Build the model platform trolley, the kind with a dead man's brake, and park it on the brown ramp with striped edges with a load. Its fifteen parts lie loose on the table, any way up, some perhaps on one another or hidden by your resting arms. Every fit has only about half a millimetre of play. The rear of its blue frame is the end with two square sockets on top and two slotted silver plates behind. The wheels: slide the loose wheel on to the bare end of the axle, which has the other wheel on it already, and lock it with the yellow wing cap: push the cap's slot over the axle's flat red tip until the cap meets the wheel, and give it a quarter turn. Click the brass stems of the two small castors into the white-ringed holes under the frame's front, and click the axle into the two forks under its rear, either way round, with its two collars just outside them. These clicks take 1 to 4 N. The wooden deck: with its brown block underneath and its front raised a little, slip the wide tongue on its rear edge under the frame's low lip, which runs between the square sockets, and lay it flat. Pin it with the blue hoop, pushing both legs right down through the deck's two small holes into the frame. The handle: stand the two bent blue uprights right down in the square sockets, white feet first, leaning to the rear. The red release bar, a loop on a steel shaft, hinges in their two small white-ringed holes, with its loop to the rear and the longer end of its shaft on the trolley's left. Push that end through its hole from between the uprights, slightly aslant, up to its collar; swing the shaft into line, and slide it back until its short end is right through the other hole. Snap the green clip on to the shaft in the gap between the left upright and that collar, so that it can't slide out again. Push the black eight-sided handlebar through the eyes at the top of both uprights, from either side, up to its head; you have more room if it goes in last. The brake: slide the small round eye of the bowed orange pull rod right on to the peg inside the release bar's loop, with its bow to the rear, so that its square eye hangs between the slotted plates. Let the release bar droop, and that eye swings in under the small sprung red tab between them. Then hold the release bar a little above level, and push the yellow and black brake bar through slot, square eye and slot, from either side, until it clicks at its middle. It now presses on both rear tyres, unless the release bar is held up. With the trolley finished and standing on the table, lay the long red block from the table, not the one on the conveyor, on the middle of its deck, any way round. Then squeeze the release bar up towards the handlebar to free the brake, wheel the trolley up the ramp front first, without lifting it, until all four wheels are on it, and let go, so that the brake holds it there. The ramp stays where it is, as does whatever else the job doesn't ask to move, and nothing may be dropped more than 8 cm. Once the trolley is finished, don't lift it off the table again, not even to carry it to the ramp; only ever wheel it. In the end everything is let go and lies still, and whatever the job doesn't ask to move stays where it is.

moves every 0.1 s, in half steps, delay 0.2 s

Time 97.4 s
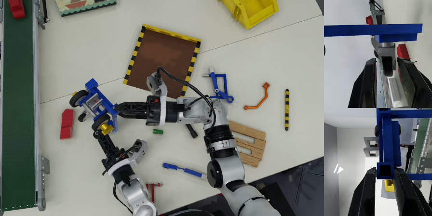C570 R471690314400492503492600503018e536698282 L462720309451508587502600492024e473718231

R504506495511502493490 L493476472494506492510
R507512492522502487490 L461462490485512482510
R508516490524502485490 L458460500485514482506
R507524486528502480490 L461462503483516475500
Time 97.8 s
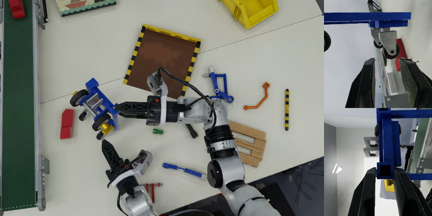C570 R472689314400493504494599509018e537699282 L460717303453513587505599488032e470718227

R512528485533502478490 L453466500478518471500
R514526486540502478490 L449462501476520466500
R512528485542502479490 L456464499475522463500e425444501
R512528485543500479490 L465470498475522463500e439446499
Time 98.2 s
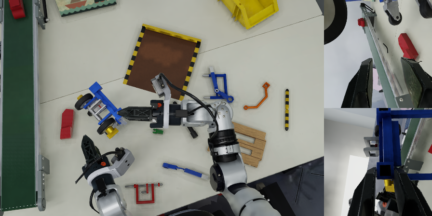C570 R474693312400502504503597525018e538701281 L453711303464527589515596477032e458713227

R512528485543498479490e539510497 L470472496475522463500
R513528488542498479490e544506501 L477476494475522463500
R509526486541496481490 L477476492476520466500
R506522483540494484490 L480480491476520466500
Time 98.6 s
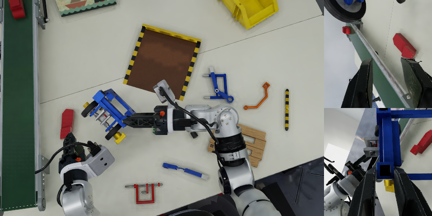C570 R477698309401515505515584552018e544702280 L447705303486549586530585457032e447703227

R512524491542494483490 L484480490476520466500
R514526496542494483490 L489482490476520466500
R514526496542492483490 L489484488476520466500
R514524496540490482490 L494488487474520465500
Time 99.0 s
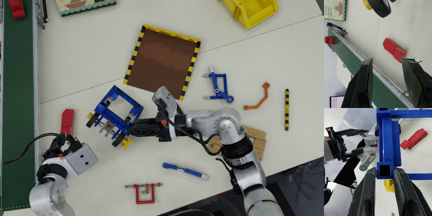C570 R479702306403524502518567572018e550702280 L445702301506562578537571441032e442697228

R515524499540490482490 L496488486474518465500e480454510
R515522501540488482490 L502488484474518465500e480452508
R513518500540486484490 L509494482475520463500
R513518500538484484490 L519498483475522462500
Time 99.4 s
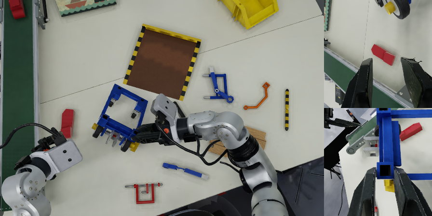C570 R482707303406534497515548586018e555700282 L444700299526571565540554426032e440691232

R514516503538484484490 L519498483477520464500
R513516505538482484490 L528502482476520466500e495474513
R513516507538482484490 L535504480476520466500e493468508
R513516507536480483490 L544510477475522463500
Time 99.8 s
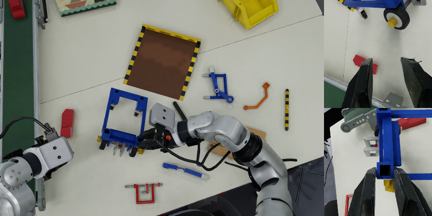C570 R485710300411545491507532594018e559696283 L448701297545573551539536415032e439687234

R513516507534478482490 L552512478475522462500
R511514510531480484490 L552512478479518465500
R509510512526486486490 L549510481483514471500
R507506515523490489490 L543506488487510476500
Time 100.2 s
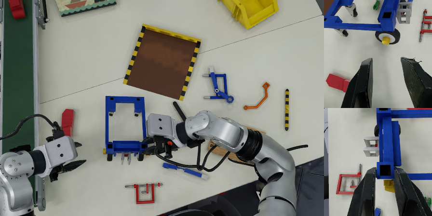C570 R488715297420558483490515598018e561691286 L457706292566569529530512405032e438684236

R504502518519494494490 L531500492492506482500
R506506519522490491490 L516492497498502487500
R508508518524484487490 L504488501501498490500e493480495
R508506520522490491490 L501486504503498492500e493474495
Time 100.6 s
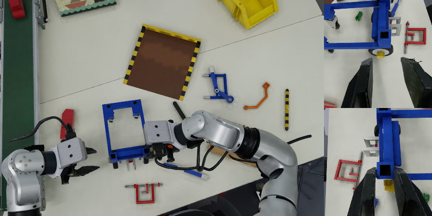C570 R490716295427565480481510598018e560688288 L462708290573566521525503403032e438684237

R502508524516500497490 L499484504505498493500
R497508527512506502490 L501486504505498493500
R496510528511506506490 L497482508504496495500
R494512528509508505490 L497484508504496495500
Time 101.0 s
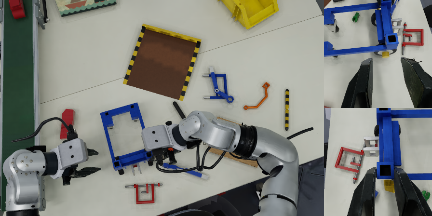C570 R491719294434571477472506596018e560685289 L463709289574565520524501403032e438682236

R497512527509508505490 L496488505
R495504526509508505490 L499494502e495478496
R496500528511508506490 Le495478496
R496496528511508506490
